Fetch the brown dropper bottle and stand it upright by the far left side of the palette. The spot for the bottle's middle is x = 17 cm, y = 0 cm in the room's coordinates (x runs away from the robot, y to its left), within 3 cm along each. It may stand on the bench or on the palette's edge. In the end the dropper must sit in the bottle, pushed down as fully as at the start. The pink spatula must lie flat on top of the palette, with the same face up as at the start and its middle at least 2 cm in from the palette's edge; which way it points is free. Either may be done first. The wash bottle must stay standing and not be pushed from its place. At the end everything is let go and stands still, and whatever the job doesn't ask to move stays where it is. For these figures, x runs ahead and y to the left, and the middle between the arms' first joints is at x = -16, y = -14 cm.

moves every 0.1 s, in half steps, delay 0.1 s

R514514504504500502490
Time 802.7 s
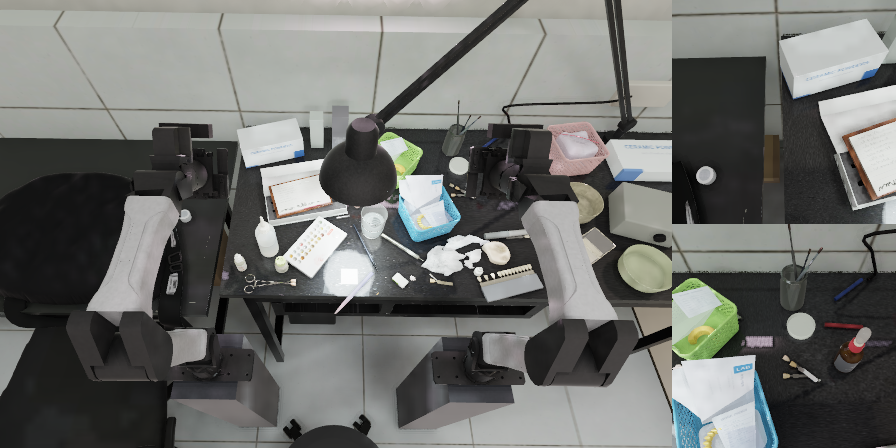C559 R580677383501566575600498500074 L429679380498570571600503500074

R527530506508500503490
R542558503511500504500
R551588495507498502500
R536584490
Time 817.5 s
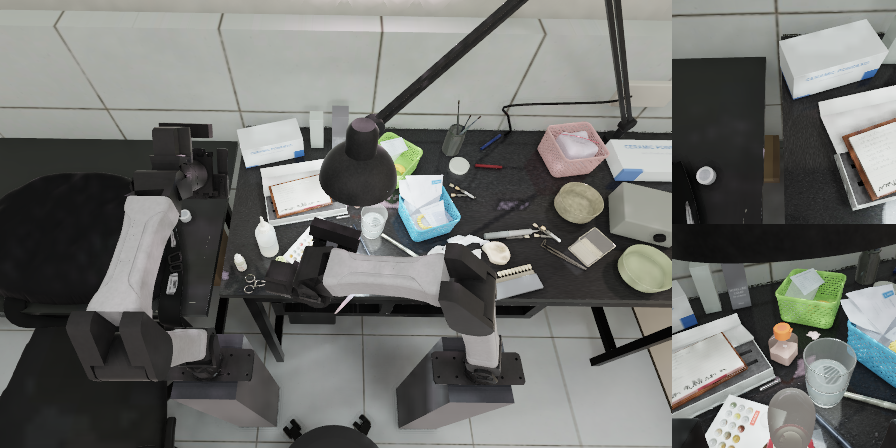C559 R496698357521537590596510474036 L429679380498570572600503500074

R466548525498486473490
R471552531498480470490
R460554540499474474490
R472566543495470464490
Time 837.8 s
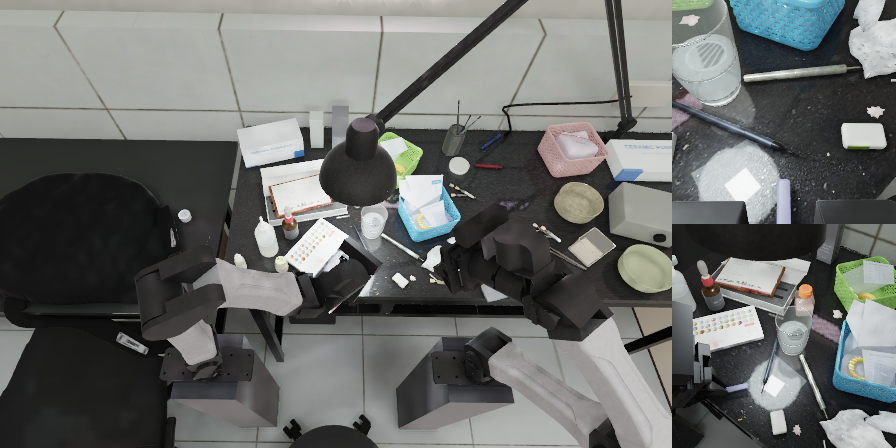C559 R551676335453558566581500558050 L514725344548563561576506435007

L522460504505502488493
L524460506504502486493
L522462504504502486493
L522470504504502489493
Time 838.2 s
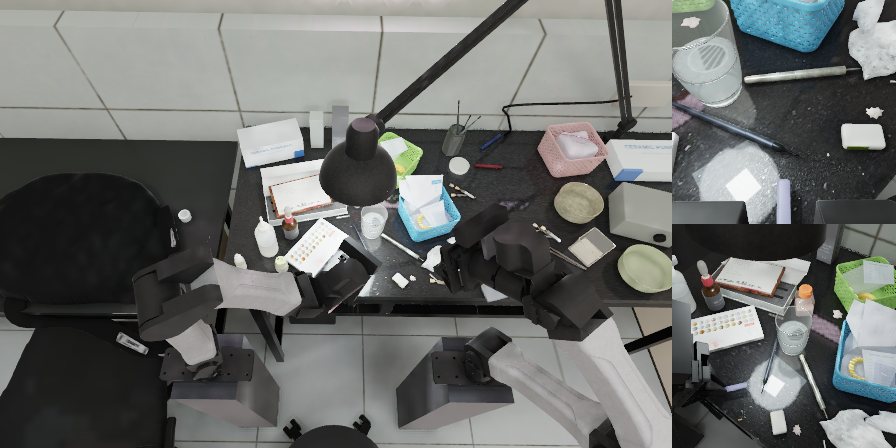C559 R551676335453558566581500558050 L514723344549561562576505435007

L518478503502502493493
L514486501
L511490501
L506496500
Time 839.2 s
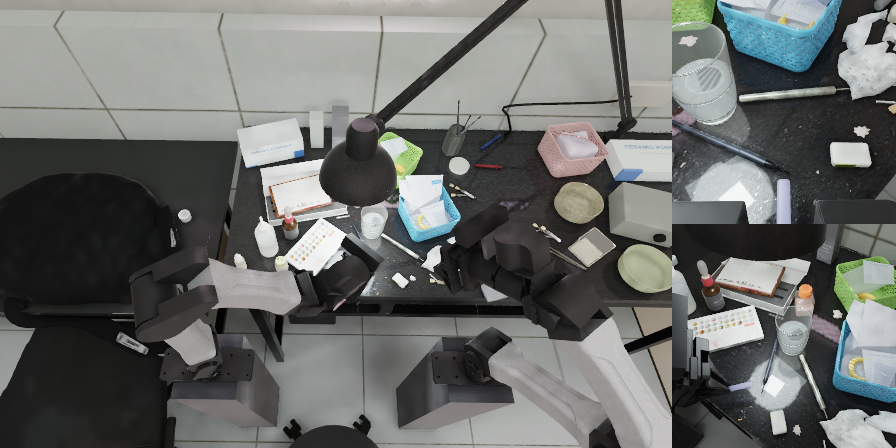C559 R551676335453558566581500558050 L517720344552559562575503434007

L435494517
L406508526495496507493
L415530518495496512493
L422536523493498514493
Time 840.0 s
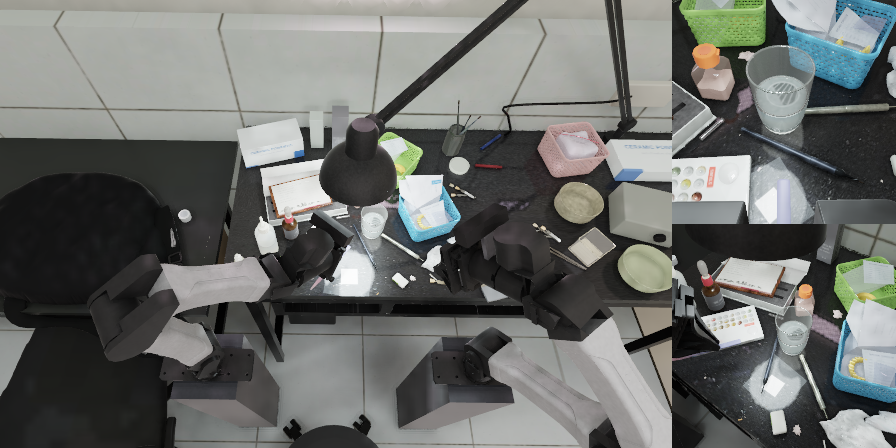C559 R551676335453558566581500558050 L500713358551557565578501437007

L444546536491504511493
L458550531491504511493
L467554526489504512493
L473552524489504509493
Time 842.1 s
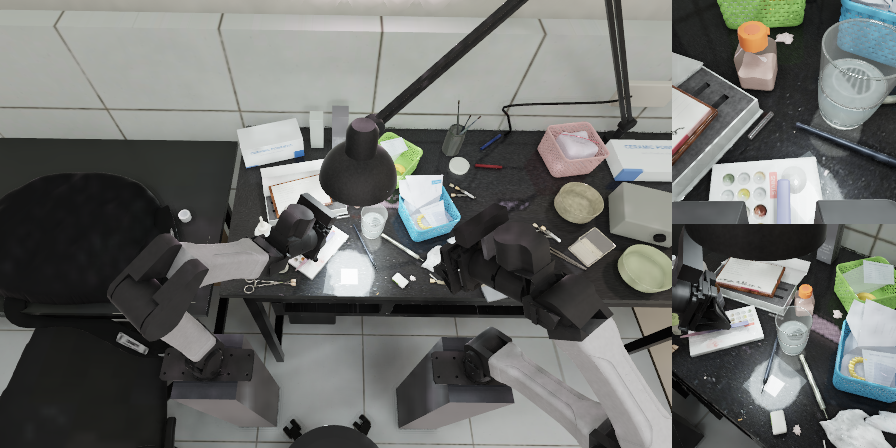C559 R551676335453558566581500558050 L492722370550561562577502436007

L491518492
L491514492
L492512494
L493508495
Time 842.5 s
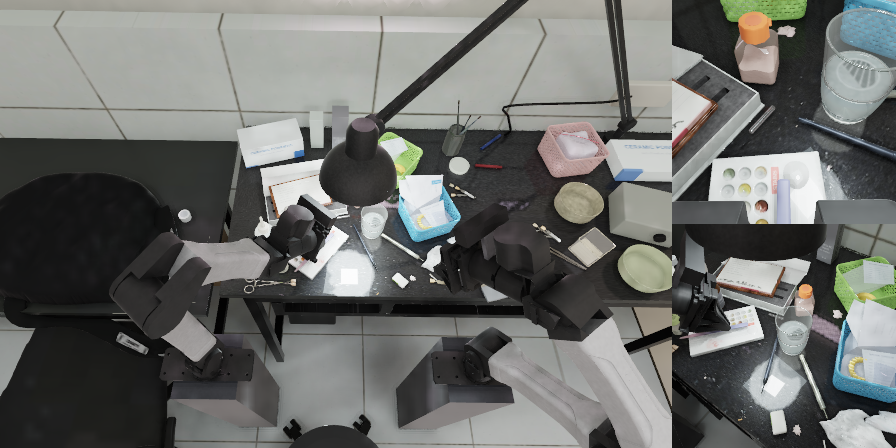C559 R551676335453558566581500558050 L491724369549562561577502436007

L496504498
hold
hold
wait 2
L500498500500500500531
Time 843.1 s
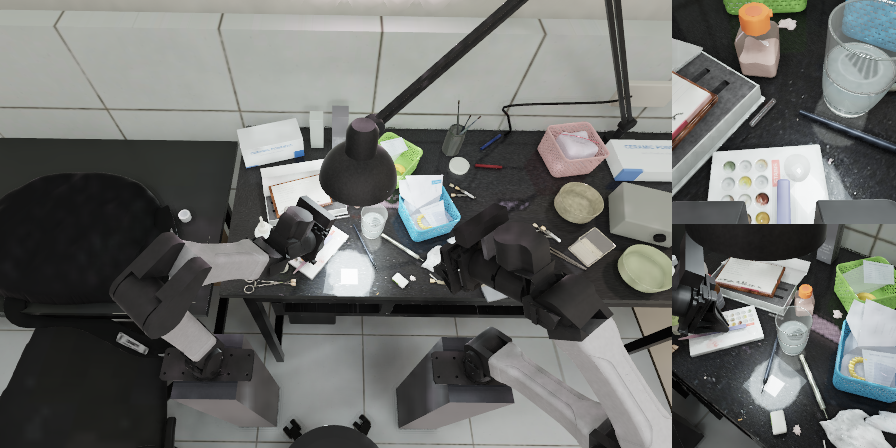C559 R551676335453558566581500558050 L491725369549563561577502436007

L500498500500500500531
L501498502500500500526
L500498500500500500505
hold
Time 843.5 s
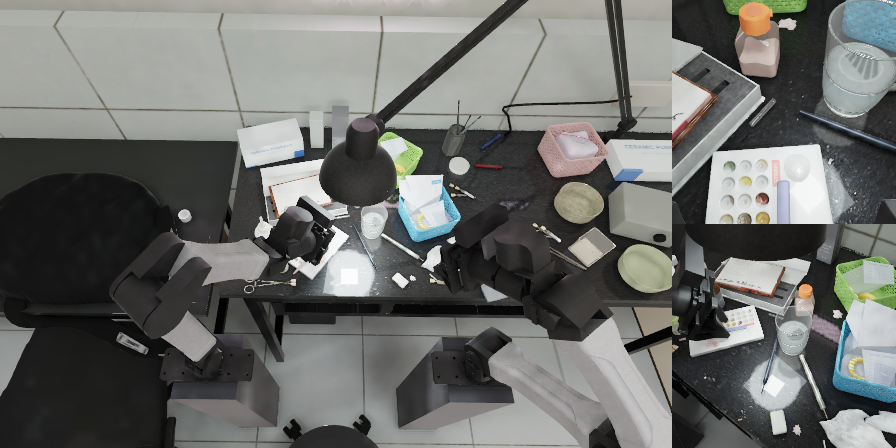C559 R551676335453558566581500558050 L491725369549563561577502436039

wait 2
L500492500502500499500
L499484498503500497500
L492470491506500495500
L486456483509500492500
L474442470511500491500
L466440458511500491500
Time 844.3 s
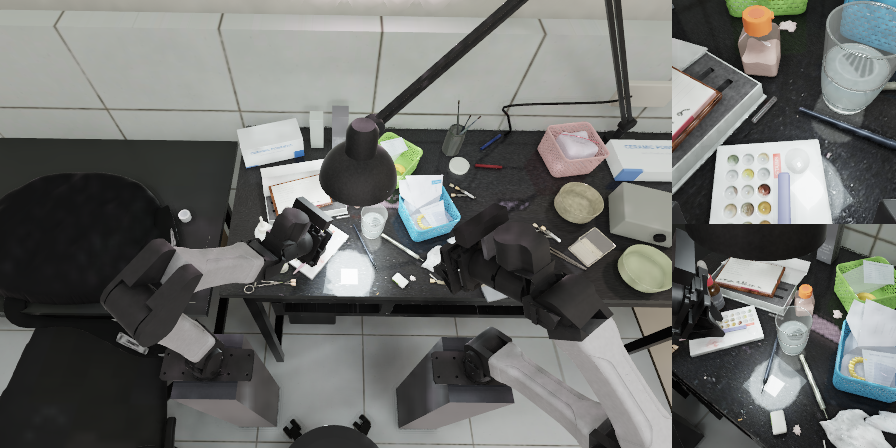C559 R551676335453558566581500558050 L488721366550561562577502436039

L463448455509500492500
L469460461508500493500
L474470467505500496500
L478478472
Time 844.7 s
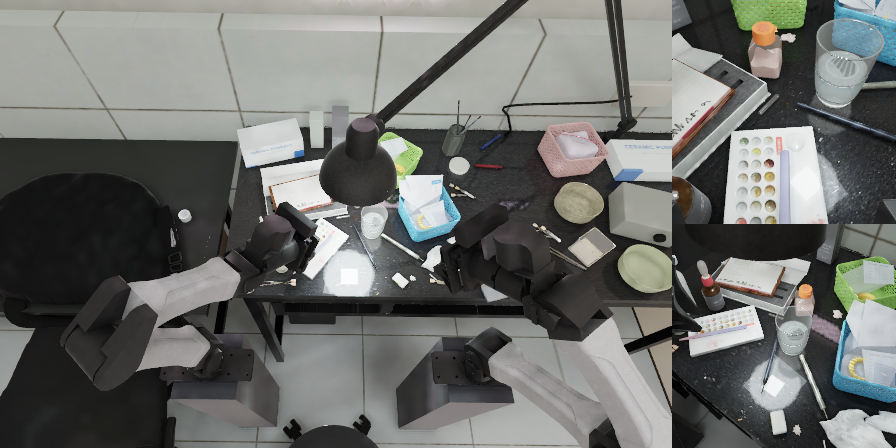C559 R551676335453558566581500558050 L482714359551558564577502436039

L488484484
L489486488
L488490486
L486488483
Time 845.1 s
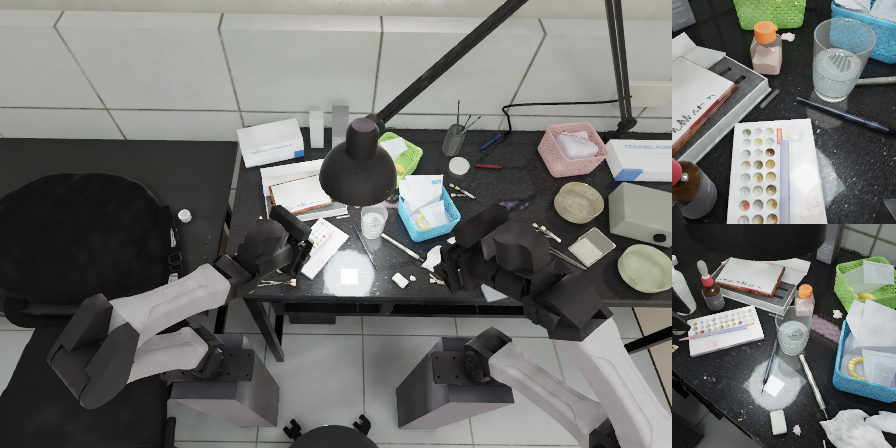C559 R551676335453558566581500558050 L480713357551558564577502437039

L490486485
L490488485
L490490485
L491492487
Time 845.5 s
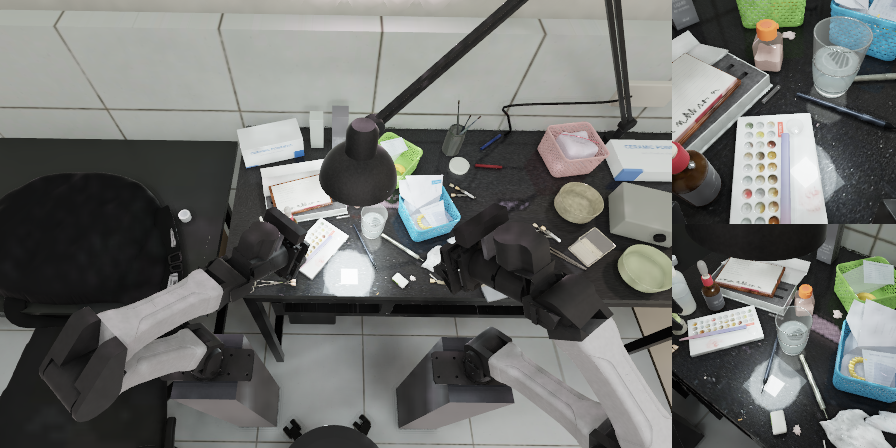C559 R551676335453558566581500558050 L478711354551557564577502437039

L495492491
L499494496
L499498496
L499498496
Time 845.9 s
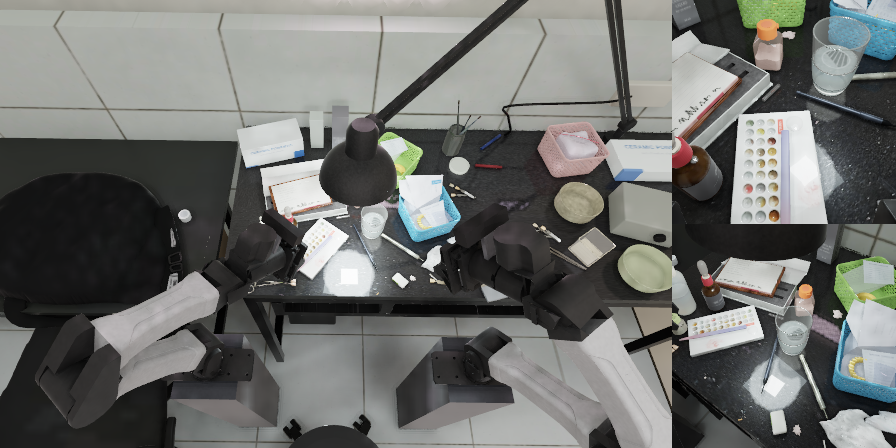C559 R551676335453558566581500558050 L478711354551557564577502437039

L499498496
hold
hold
hold
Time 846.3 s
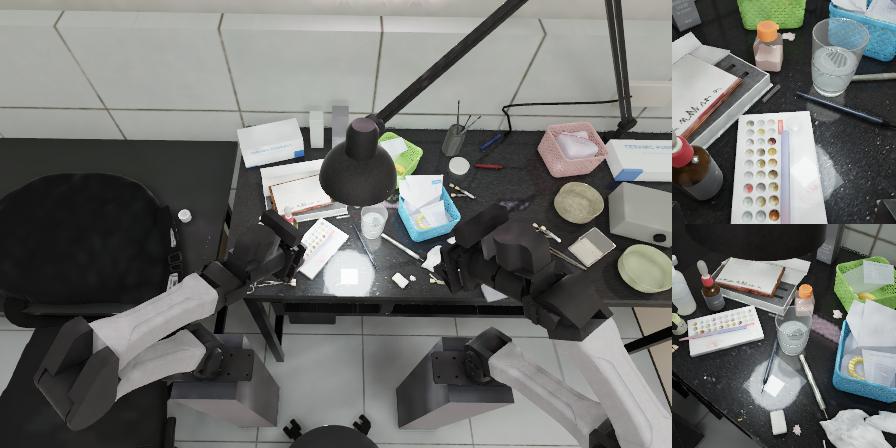C559 R551676335453558566581500558050 L477710353551556565577502437039

hold
hold
hold
hold
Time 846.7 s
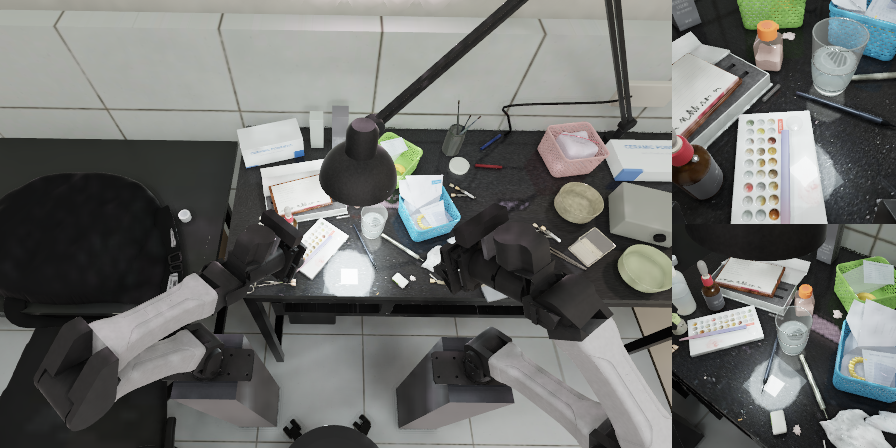C559 R551676335453558566581500558050 L477711353551556565577502437039

hold
hold
hold
hold
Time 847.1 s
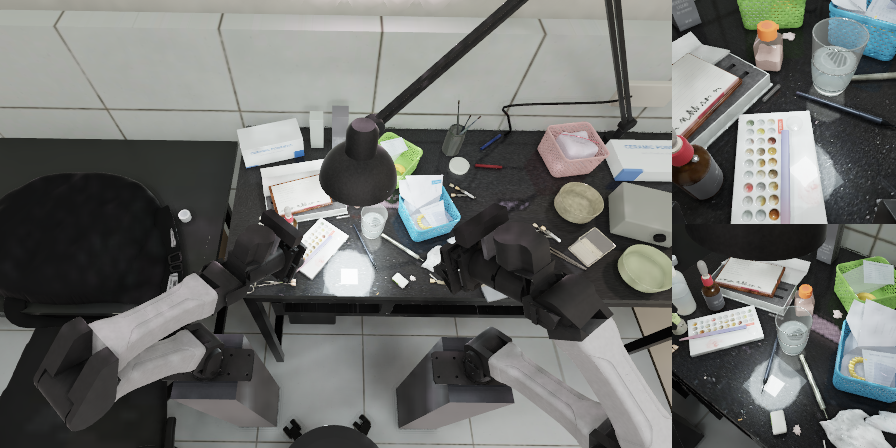C559 R551676335453558566581500558050 L477711353551556565577502437039

hold
hold
hold
hold
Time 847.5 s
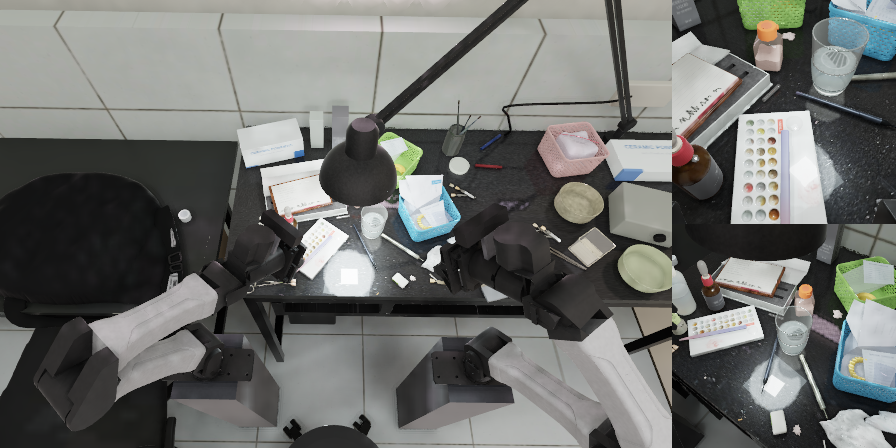C559 R551676335453558566581500558050 L477711353551556565577502437039

done
